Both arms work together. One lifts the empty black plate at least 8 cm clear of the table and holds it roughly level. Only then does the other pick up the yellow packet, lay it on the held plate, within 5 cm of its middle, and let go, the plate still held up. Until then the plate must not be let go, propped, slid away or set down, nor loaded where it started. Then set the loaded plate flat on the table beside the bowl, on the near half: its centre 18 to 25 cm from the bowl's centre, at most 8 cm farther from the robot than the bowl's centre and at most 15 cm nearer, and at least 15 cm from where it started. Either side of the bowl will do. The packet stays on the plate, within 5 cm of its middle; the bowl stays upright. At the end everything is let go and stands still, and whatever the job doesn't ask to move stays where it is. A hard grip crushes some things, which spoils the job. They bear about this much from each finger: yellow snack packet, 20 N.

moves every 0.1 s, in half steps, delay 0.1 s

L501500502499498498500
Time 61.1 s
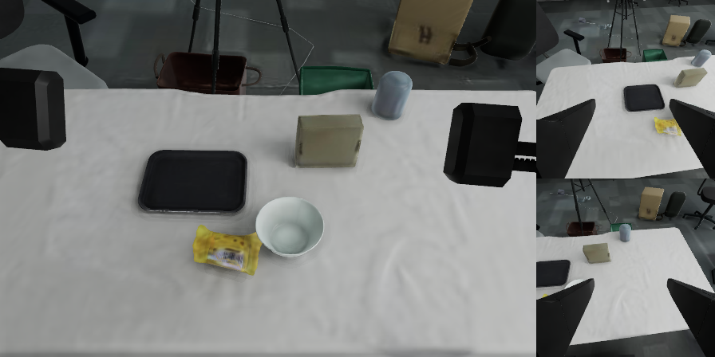C551 R563567317513563576599497485085 L441564327508561579599501490087

L501500502499498496500
L505512511494490487481
L510522518491484478481
L516554531484470461477
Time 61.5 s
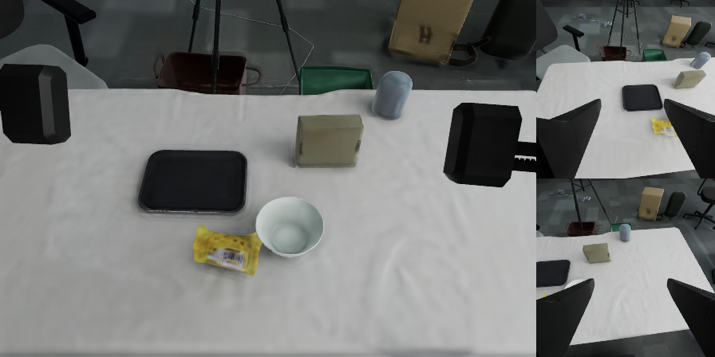C551 R563567317513563576599497485085 L442565328508563577600494494067

L518576538479460452491
L524610549474448443481
L527628552471442440500
L529644554469438441493
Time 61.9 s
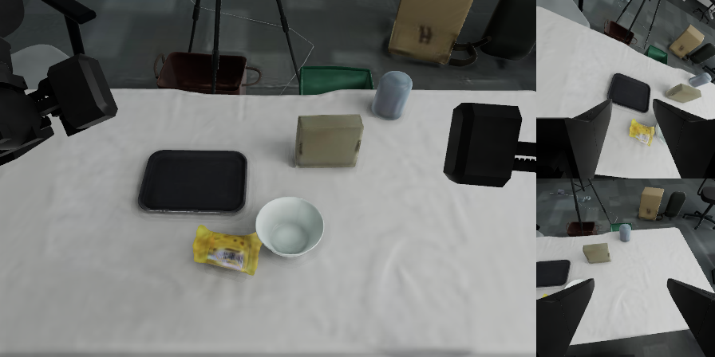C551 R563567317513563576599497485085 L445582337509572569589464526041

L527648554470434442506
L528648556471432448500
L529648554470430451500
L526640551474434458500
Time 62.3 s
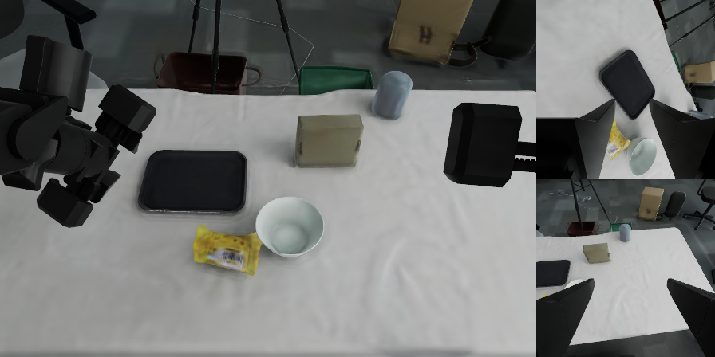C551 R563567317513563576599497485085 L449612348508582556548448570040

L521634546479440465500
L516610533484456476500
L512588524488468483500
L507554515495482491500
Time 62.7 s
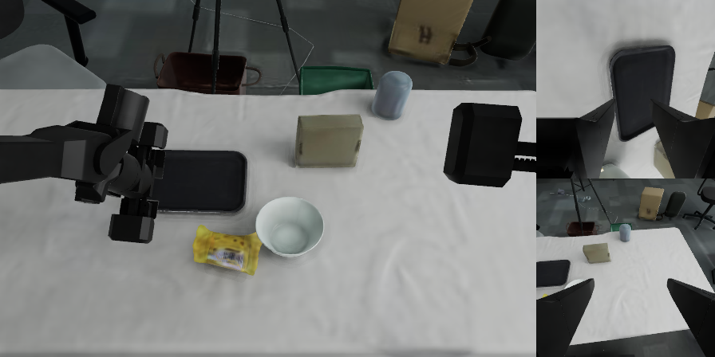C551 R563567317513563576599497485085 L452638355507589546507454588040

L502532508499492496500
L498512501
L499506498
hold
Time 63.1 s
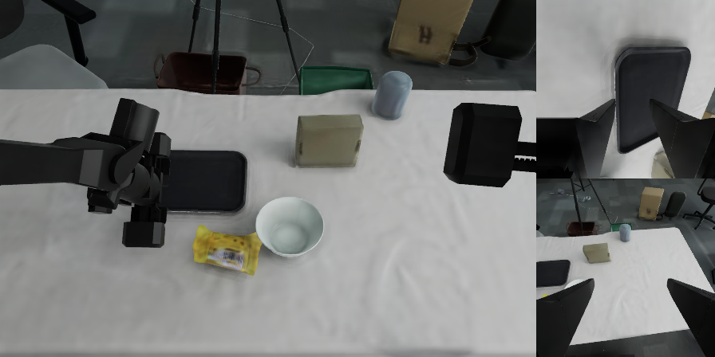C551 R563567317513563576599497485085 L453644357506589545501455589040

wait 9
L500504500
L503506501
L503508501
L504510501
L504508499
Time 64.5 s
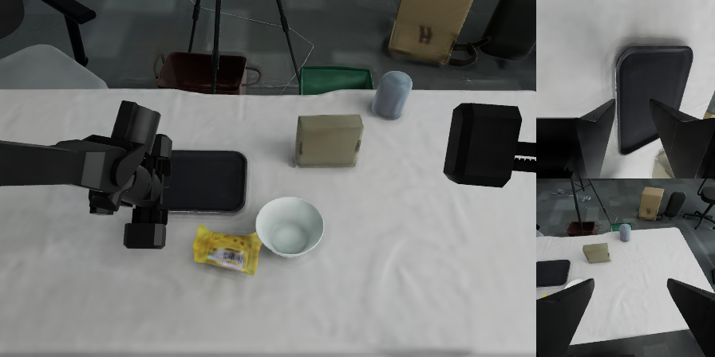C551 R563567317513563576599497485085 L453645357506589545501455589040

L504508499
L503508501
L504510501
L504510499
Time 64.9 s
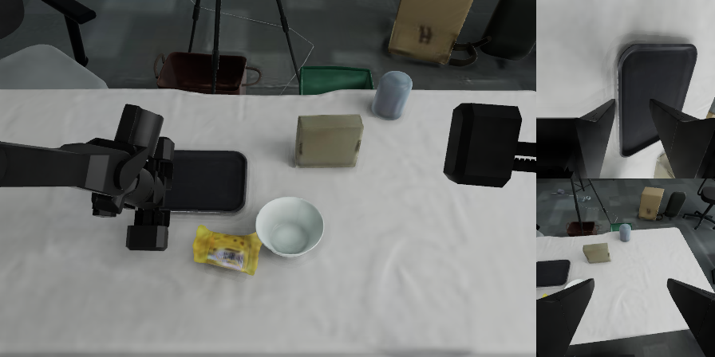C551 R563567317513563576599497485085 L454647357506589545501455589040

L504508501
L503508501
L504510499
L504510501
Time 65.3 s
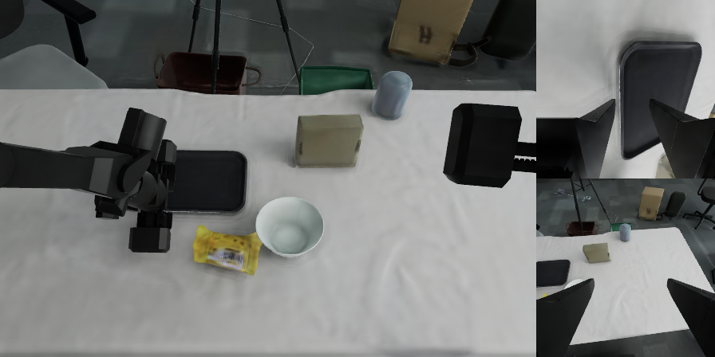C551 R563567317513563576599497485085 L454648357506589545501455589040

L504510501
L502508499
L503508501
L501508502
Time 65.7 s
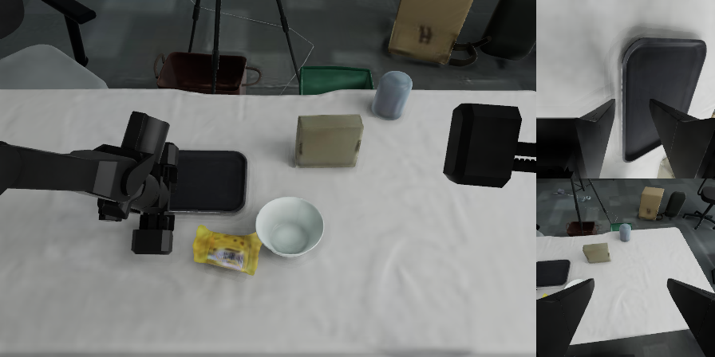C551 R563567317513563576599497485085 L455650357506589545501455589040

L501508502
L501508502
L503510501
L501510502
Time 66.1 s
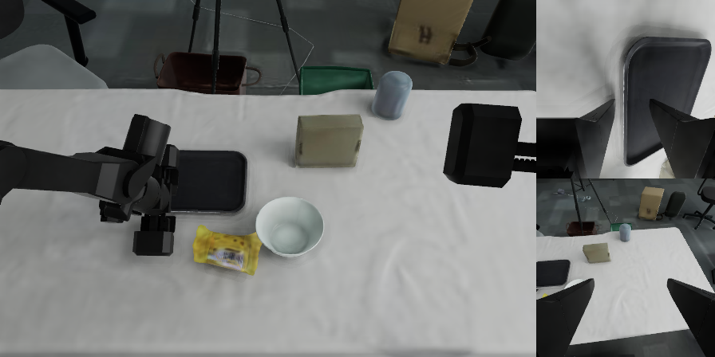C551 R563567317513563576599497485085 L455652357506589545501455589040

L500500500
L500500500
L500500500
hold
L500504500500500500484
L499506498500500500484
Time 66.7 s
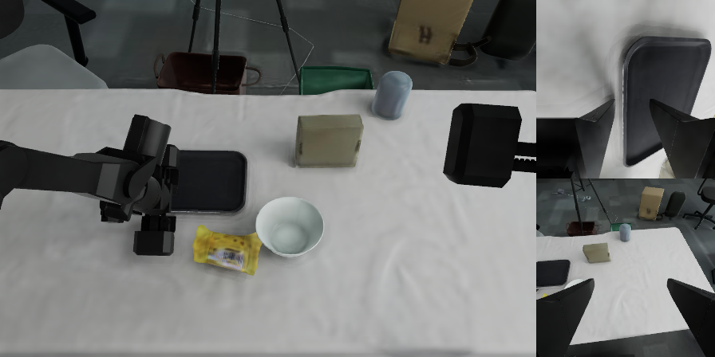C551 R563567317513563576599497485085 L455652357506589545501454589034

R494502502497496499500 L499512498500500500485
R490502501497494497500 L500514500
R470512505492486496500 L501512502500500500494
R455522510489478493500 L500508500
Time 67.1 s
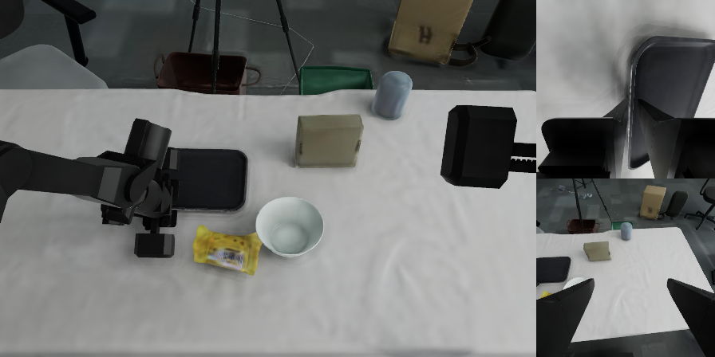C551 R561568317512565575599495488085 L455653357506589546501454589012

R431542515483464486500 L499506498498500501486
R416558518480454483500 L499504498500500500489
R393576521475444481500 L497502499508500500494
R384588524474440479500 L499502498515500500494
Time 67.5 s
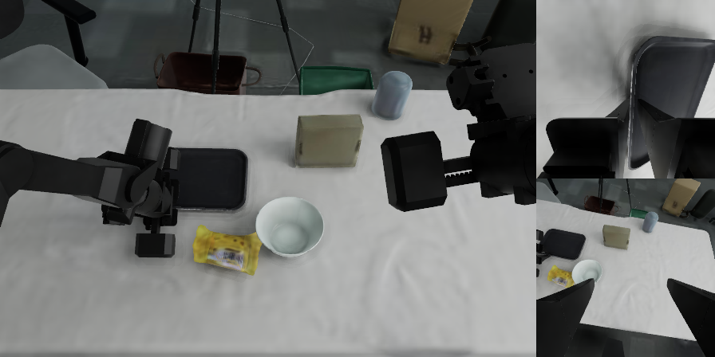C551 R546577320499573568598487516085 L455653357506588547501453588007

R376600524474436479500 L501500496519500500494
R374604525476436478500 L499498496521500500494
R374608525476436478500 L501476497517500501494
R376606524478438477500 L502454499511500501495
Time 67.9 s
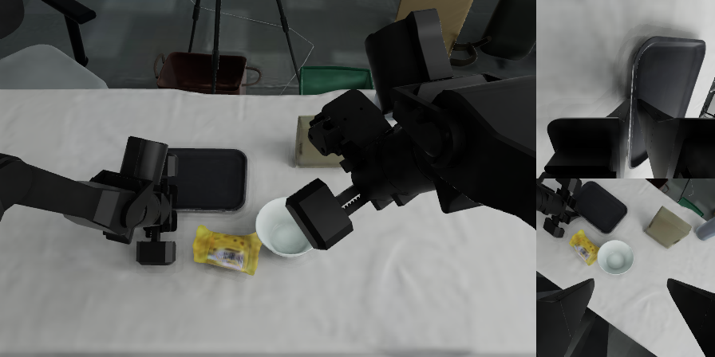C551 R521598325484585549578481559085 L455653357506582557500442582006

R380604525480440481500 L500426500519500500495
R380604525480442481500 L500408500529500499495
R391598521481448485500 L495404497537500499495
R405592519483454486500 L493402498539500498495
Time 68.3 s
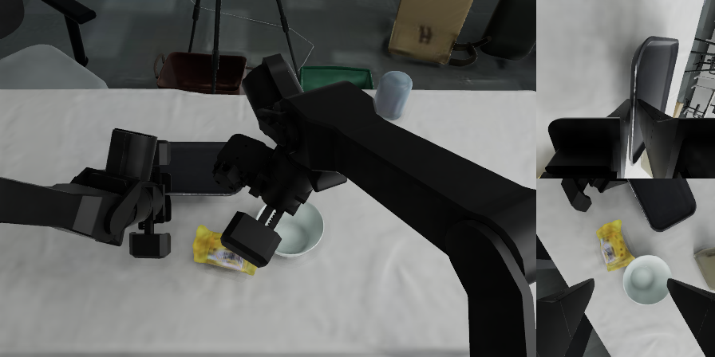C551 R497620329479594527544484588085 L455638356506572569500431572005

R429578514487466492500 L465424494532496501495
R445566511491474492500 L441444491525492501495
R466544506494484495500 L428472491513490500495
R480528504497490499500 L432488492504492501495
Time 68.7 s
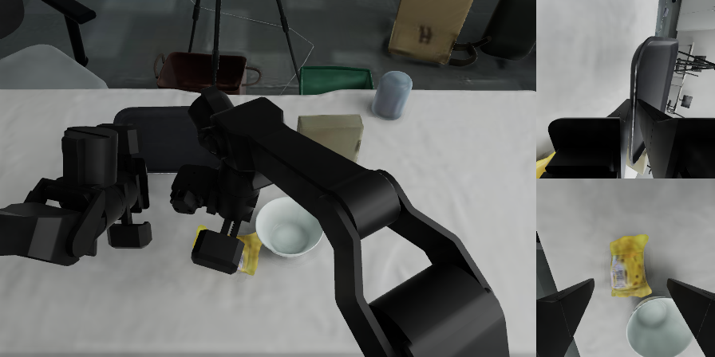C551 R483636331480597514522491597085 L446623355503557582498418557005

R490514503 L459496496
R496504501 L482498497
L498496501
L499496503
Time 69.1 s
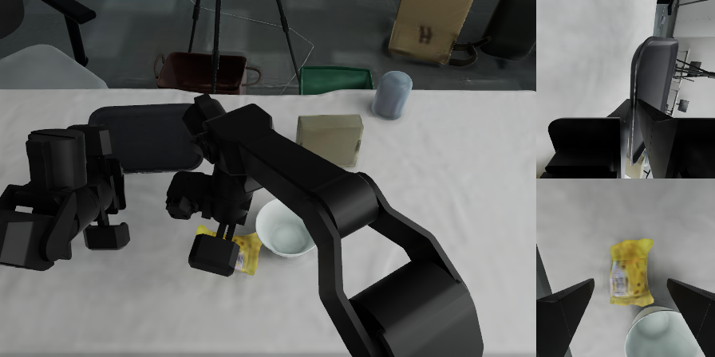C551 R482639331480597512519492598085 L439623354501556583497417556005

hold
L501496502
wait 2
R503504501
R505508503499498498500
R506522506499496496500
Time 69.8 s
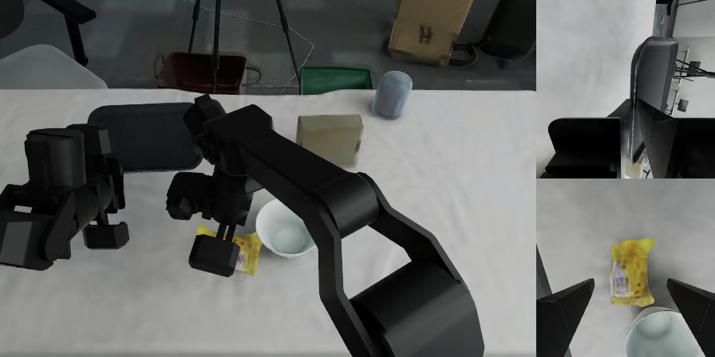C551 R482639331480597512519492598085 L439622354501556583497417556005

R509536508499494496500
R504548505
R499552504
R495550504
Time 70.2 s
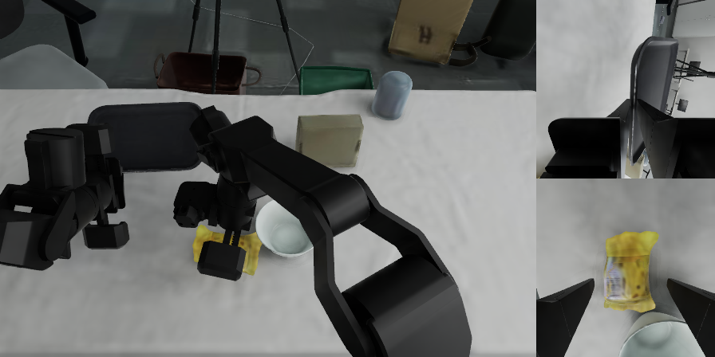C551 R483646332481598510516492598085 L439622354501556583497417556005

R493546504
R497530503499500498495
R498516501499500498495
R498504501500500500495
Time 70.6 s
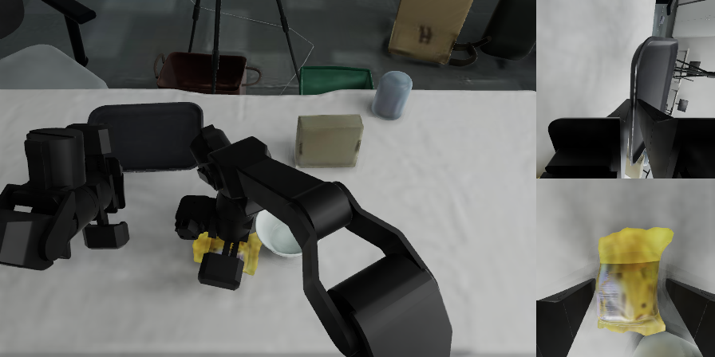C551 R482654332482598510515493599080 L439622354501556583497417556005

R501502502500500500495
R502502499499500498495
R500502500500500500495
R498500501500500500495
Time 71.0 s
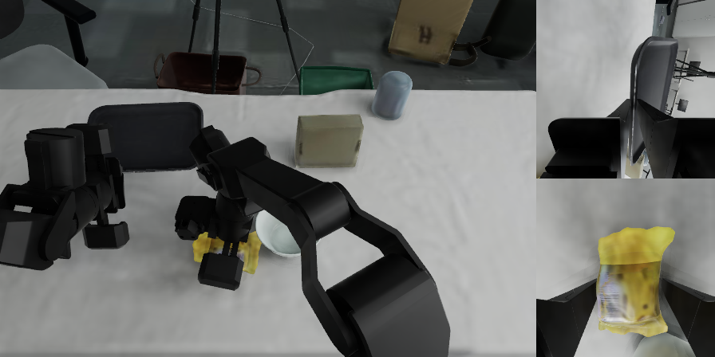C551 R482655332482598510515493599071 L439622354501556583497417556005

R500500500500500500495
R500502500500500500495
R500500500500500500495
R502500499500500500495
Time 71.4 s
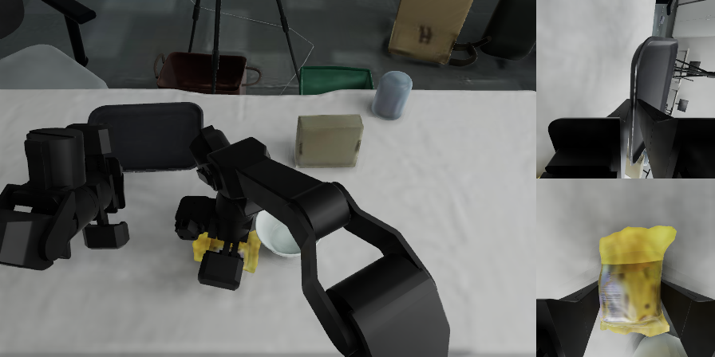C551 R482655332482598510515493599059 L439622354501556583497417556005

R500500500500500500495
R499500498500500500495
R500500500500500500495
R500500500500500500495
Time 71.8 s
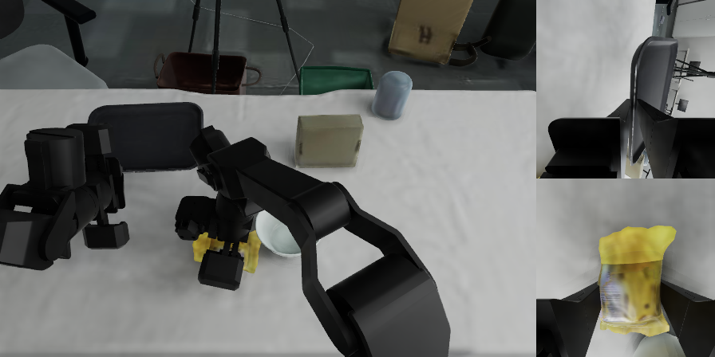C551 R482655332482598510515493599056 L439622354501556583497417556005

hold
R500500500500500500508
hold
hold
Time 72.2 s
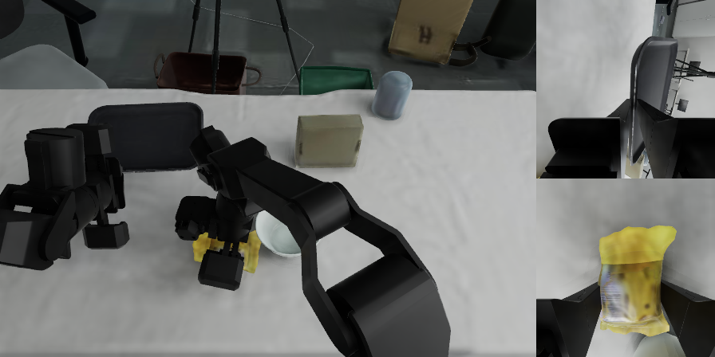C551 R482655332482598510515493599055 L439622354501556583497417556005

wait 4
R492496500
R481490500
R470452499
R465418496
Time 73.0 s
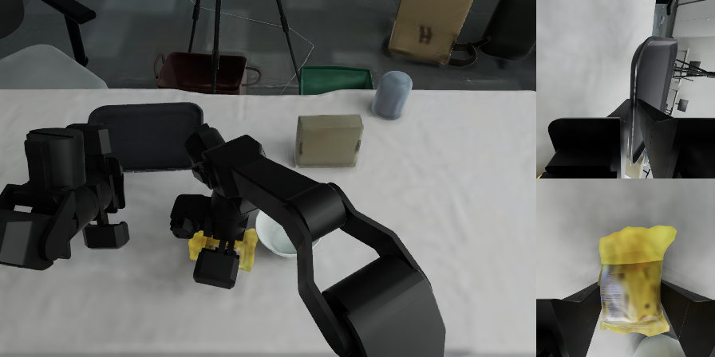C551 R480653333481598510515492599055 L439622354501556583497417556005

R490384488501502502500 L506500494500504500495
R521368481501504504500 L511500488502508499495
R544370480501506504500 L527502466500518500495
R550376478501506504500 L544502453501528502495
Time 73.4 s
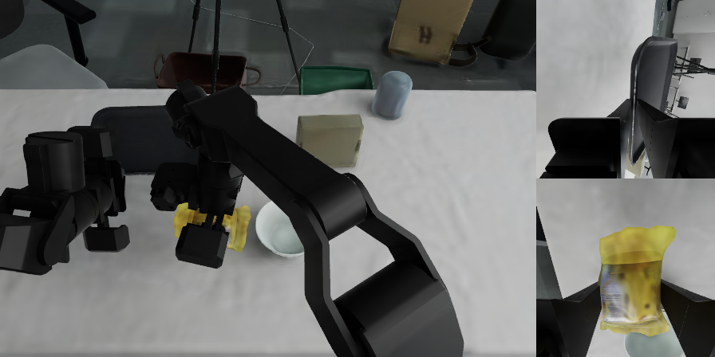C551 R479630331481597511517492598055 L440622352504555583499417555005

R536416482 L559502435499538503495
R524452490 L569504424499544503495
R510482497 L571502419500546500495
R504494499 L573504419500546500495
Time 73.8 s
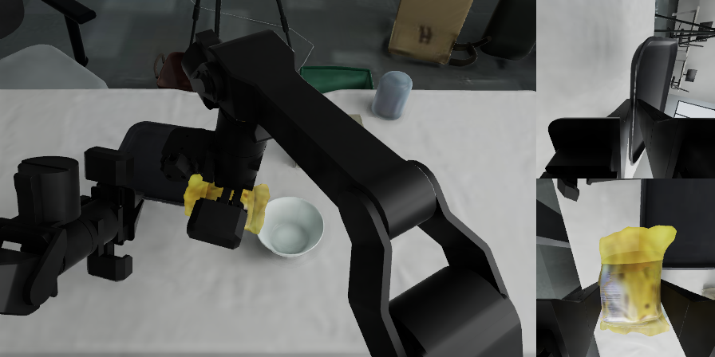C551 R485615328480597512520492598055 L453622339526556579514417554005

L569500424501544502495
L565500427501542502495
L549500443500532500495
L535502458500522500495
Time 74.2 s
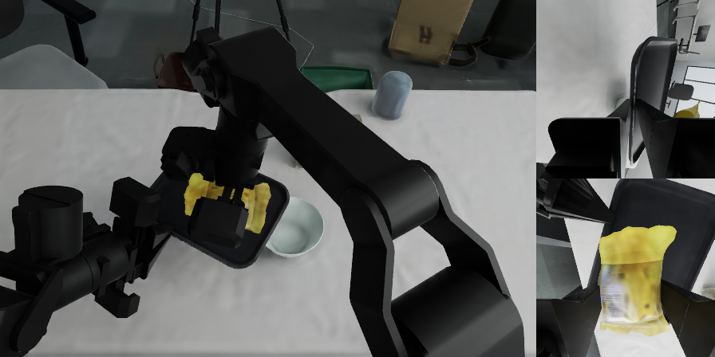C551 R486614328480597512520492598055 L467622325547555568529417547005

L517500480500510500495
L508500491
hold
hold
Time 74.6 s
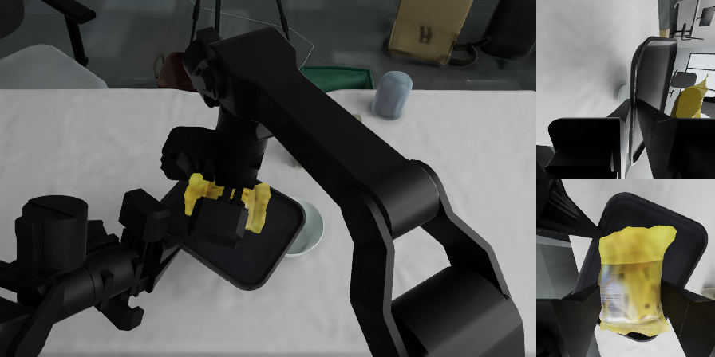C551 R486614328479597512520492598055 L471622321552555565532417545005

hold
L497504499
hold
hold
hold
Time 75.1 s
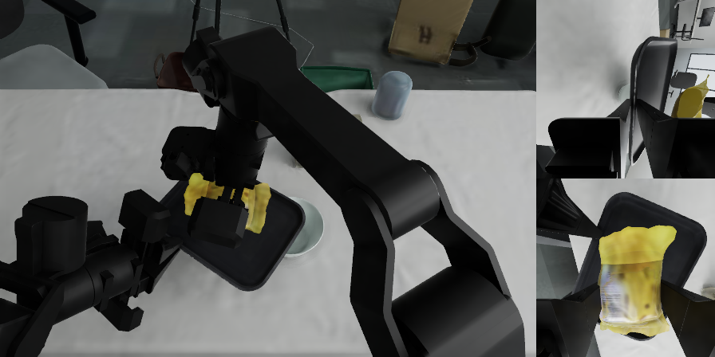C551 R486614328479597512520492598055 L470622321552555565532417545005

hold
R499504503
R497506503
R495518506
R494528508
R494532508
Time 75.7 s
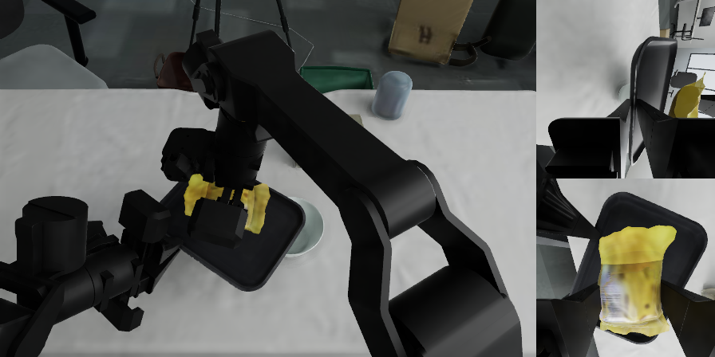C551 R485616329479597512520492598055 L470622321552555565532417545005

R495532506
R499524503
R498516501
R500508500501500502514
